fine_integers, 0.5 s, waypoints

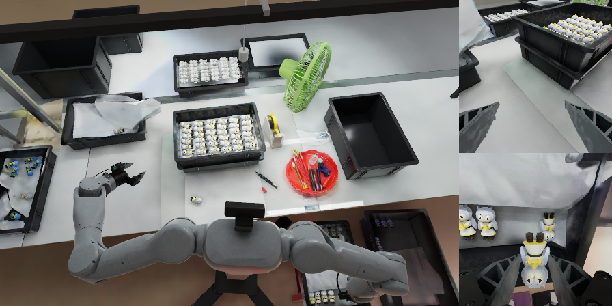R -125 -562 -152, -15 -24 -96, 18 -96 21, 28. L 355 495 177, 70 -42 -57, -51 -86 1, 78. Camera -139 28 1305, 47 3 -88, 5 -100 0
-12530,-56154,-15165,28903,2344,-2464,2818,35491,49522,17653,24949,-6753,12946,7840

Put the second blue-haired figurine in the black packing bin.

-12254,-56892,-22781,28906,2076,-2348,0,35491,49522,17653,24949,-6753,12946,7840
